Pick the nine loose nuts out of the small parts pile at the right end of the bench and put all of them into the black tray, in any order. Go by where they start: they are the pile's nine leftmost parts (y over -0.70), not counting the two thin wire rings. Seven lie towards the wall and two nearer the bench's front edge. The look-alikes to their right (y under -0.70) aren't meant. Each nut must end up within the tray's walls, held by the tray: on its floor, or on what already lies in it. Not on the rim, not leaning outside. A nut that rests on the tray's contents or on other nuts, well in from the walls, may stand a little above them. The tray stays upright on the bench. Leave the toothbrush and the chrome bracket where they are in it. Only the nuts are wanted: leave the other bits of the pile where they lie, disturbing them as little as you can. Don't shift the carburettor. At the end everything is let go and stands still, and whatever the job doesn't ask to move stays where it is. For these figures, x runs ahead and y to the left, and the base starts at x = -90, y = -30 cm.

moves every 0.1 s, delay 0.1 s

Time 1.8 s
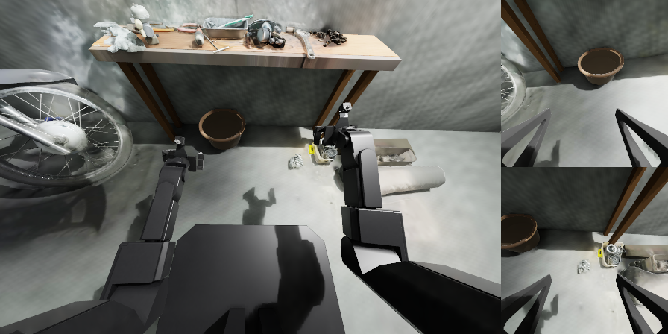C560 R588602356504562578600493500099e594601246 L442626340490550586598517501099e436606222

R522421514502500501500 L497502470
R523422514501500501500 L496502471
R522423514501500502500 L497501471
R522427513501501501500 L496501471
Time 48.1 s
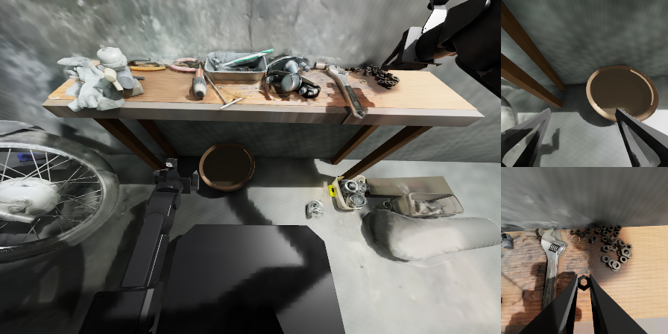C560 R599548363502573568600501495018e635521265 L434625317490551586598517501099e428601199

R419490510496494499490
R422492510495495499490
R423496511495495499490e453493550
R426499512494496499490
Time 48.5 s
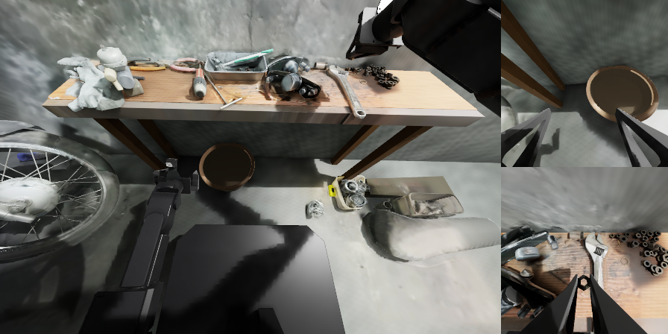C560 R567543367499578563600501500018e619518285 L434625317490551586598517501099e428601199

R429503513493497499490
R429502514493498498490
R430502513493498498490e438478535
R429502513493498498490e435476530
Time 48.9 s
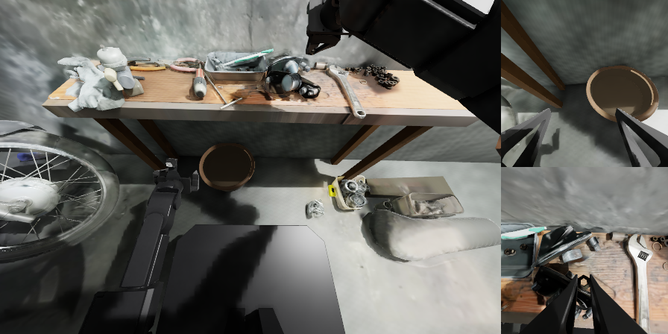C560 R539543370496584554600502505018e599514301 L434625317490551586598517501099e428601199

R432501513493498497490
R431503513492499498490
R439511512492500499490
R446515512494500499490e440491509
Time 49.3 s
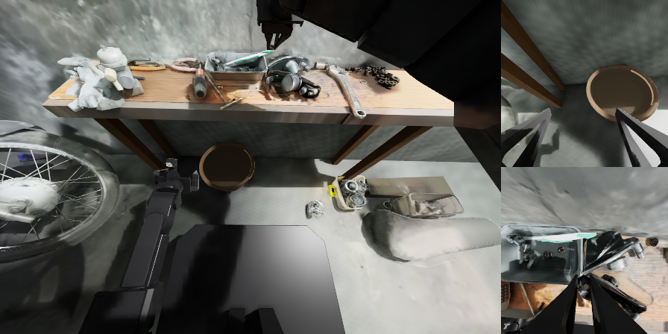C560 R512543374495589545600501508018e575507311 L434625317490551586598517501099e428601199

R467530512496501499490e459502505
R484539514500502497490
R493544509
R497551504496501499490
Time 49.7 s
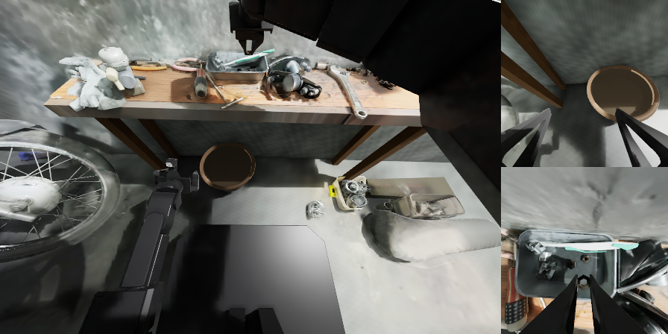C560 R499550379495590543600502508018e560507313 L434625317490551586598517501099e428601199

R495538500
R495525499
R495515499
R495513498
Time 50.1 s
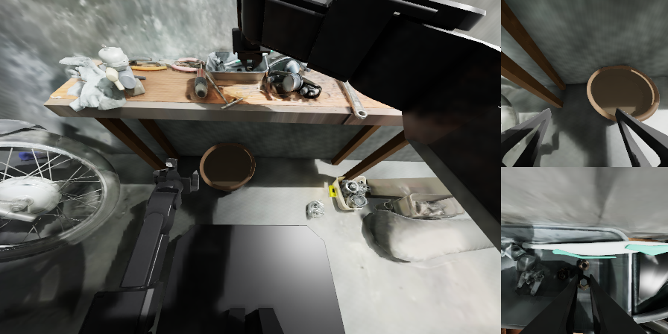C560 R500560380495591541600502508018e559514314 L434625317490551586598517501099e428601199

R495512498499500499514
R495512497499500499511
R495512497499500499509
R496509497e495501500
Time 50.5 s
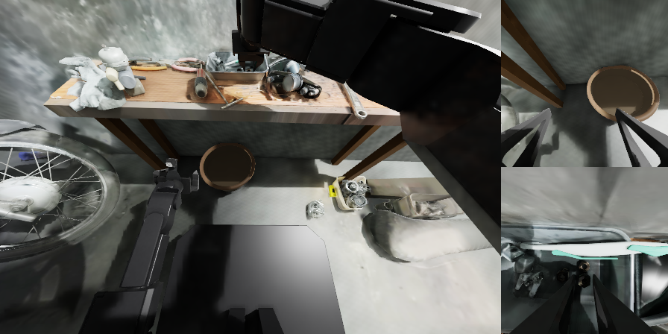C560 R499561380496591541600501508027e559514314 L434625317490551586598517501099e428601199

R498504499e497497500
hold
R500498501
R500498501
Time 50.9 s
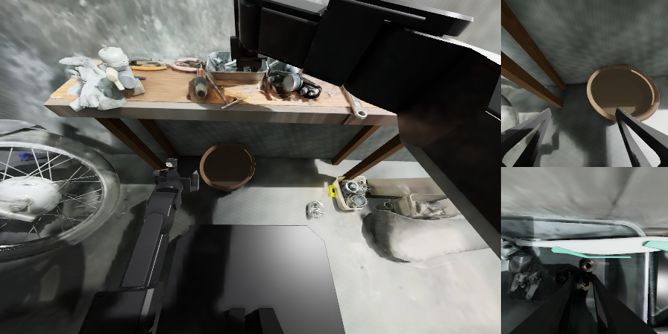C560 R498564380496591540600501508027e558515314 L434625317490551586598517501099e428601199

R500498501
R500498501
R500498501
R501498501
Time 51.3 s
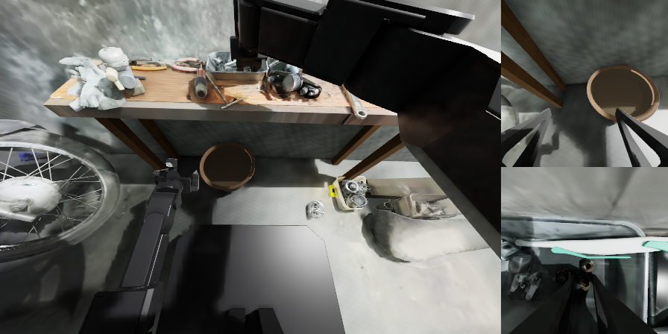C560 R498564380496591540600501508027e557515314 L434625317490551586598517501099e428601199

hold
hold
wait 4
R500494500
R500488499
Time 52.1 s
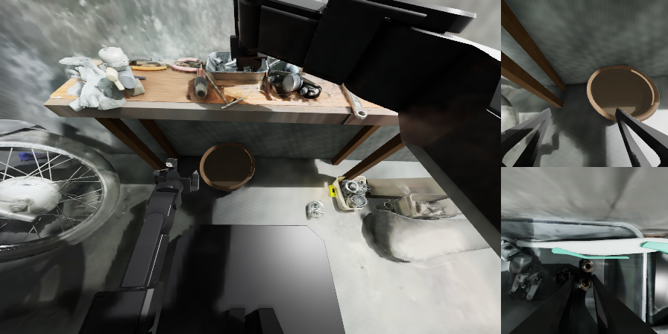C560 R498563380496591541600501508027e557514314 L434625317490551586598517501099e428601199

R501472499
R501461498
R516453497503499500500
R533454496505500500500
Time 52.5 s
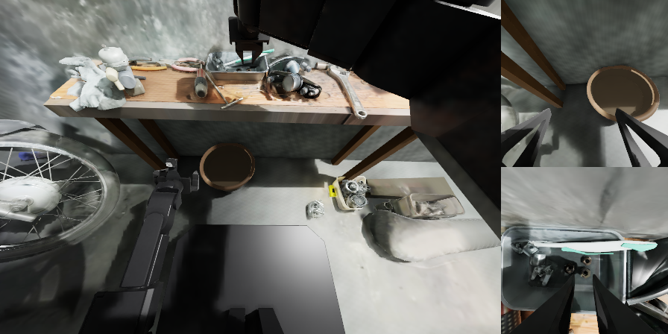C560 R498554379496592540600501508027e557508314 L434625317490551586598517501099e428601199

R557475497506501500500
R568492498507501501500e567496487
R570503494507501501500e568504483
R569505491506500499500
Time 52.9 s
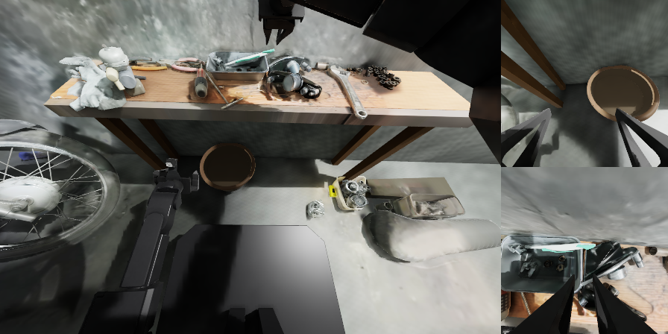C560 R519542379496587549600501506027e579501309 L434625318490551586598517501099e428601199

R565504492507499499500
R565506492506500500500
R566510491504501501500
R568510492504501501500
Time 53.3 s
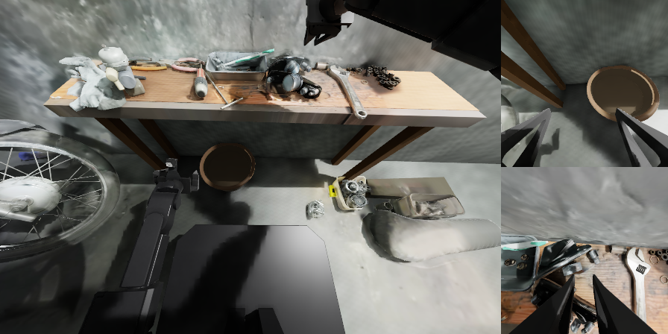C560 R543540377497582557600500506027e599503300 L434625317490551586598517501099e428601199

R568510494503500500500e548522465
R570510495502500500500e543522464
R569513496
R573511497
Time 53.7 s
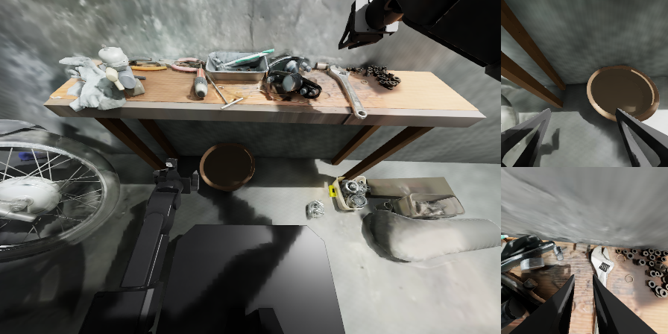C560 R571541375495578562600499509027e619509285 L434625317490551586598517501099e428601199

R573510499498503501500
R572512499498503501500
R561518503498503500500
R551524506498503500500e508515490
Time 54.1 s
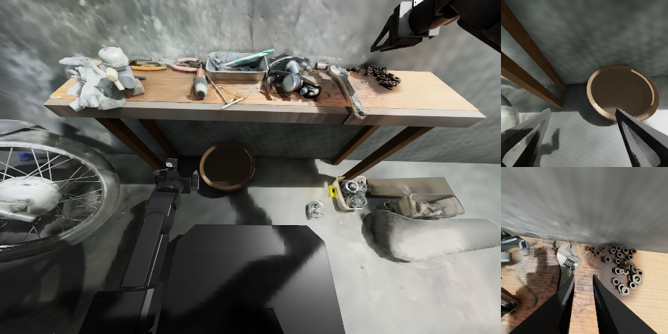C560 R592542375493578563599500511027e628510275 L434625317490551586598517501099e428601199

R532531511498502501500e500518502
R521536514498503501500
R511529512497503500500
R500524509
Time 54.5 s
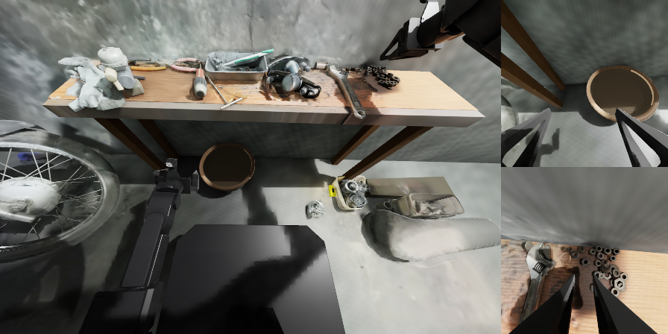C560 R606549379494577563600501508027e630514273 L434625317490551586598517501099e428601199

R498517504
R501514499
R502512498
R502512498
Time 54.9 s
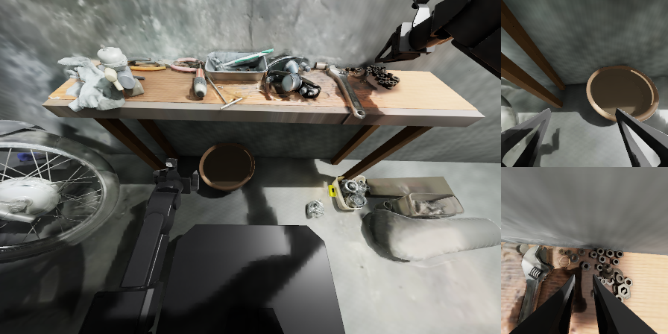C560 R606551381494578563600502508027e628515276 L434625317490551586598517501099e428601199

R502512498
R502512498
R501509499
R501504500
hold
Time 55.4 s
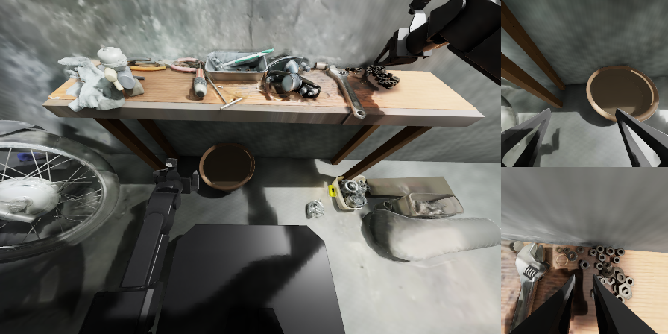C560 R607554381495579561600501507027e628516276 L434625317490551586598517501099e428601199

hold
R498502500
hold
hold
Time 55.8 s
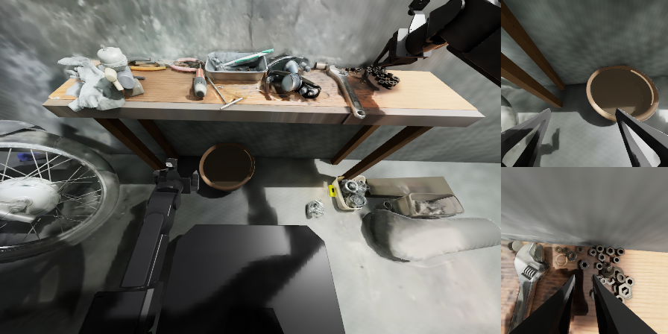C560 R607554381495579561600501507027e628516276 L434625317490551586598517501099e428601199

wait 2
R500504503
R499509506
R500516510
R501521512
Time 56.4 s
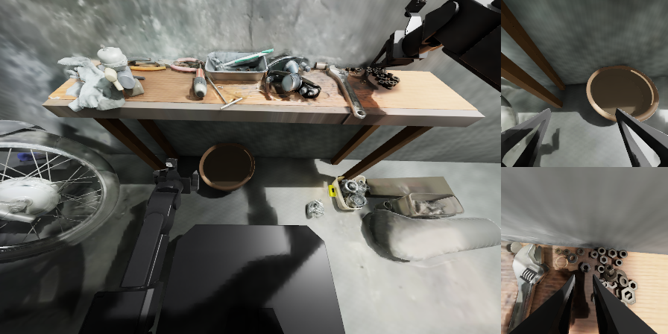C560 R606556383494578562600501508027e627517277 L434625317490551586598517501099e428601199

R502518510
R503514507
R503506503
R503502501
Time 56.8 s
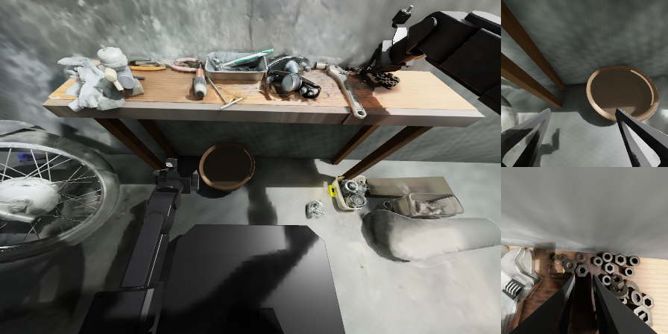C560 R605562386494579561600501508027e624519280 L434625317490551586598517501099e428601199

R502500500
R502500500
R502500500
R502500500
R502500500501500500482
R502500500501500500482
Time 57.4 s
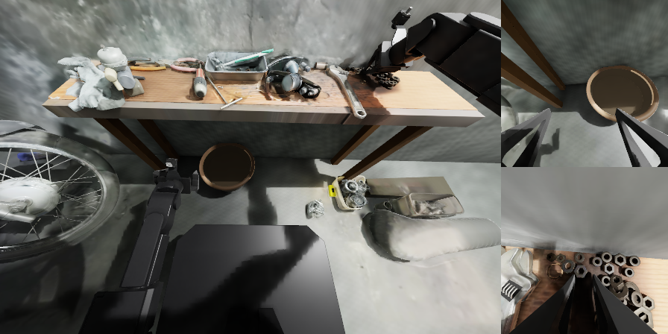C560 R606563386495579561600501508027e624519281 L434625317490551586598517501099e428601199

R502500499500500500490
R502500499
hold
hold
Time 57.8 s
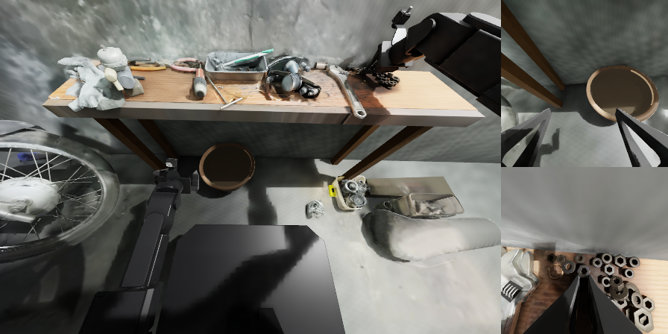C560 R606562387494578562600501508013e624519281 L434625317490551586598517501099e428601199

R500496500500500500505
R500492499
R500481498
R500470498
R501464496
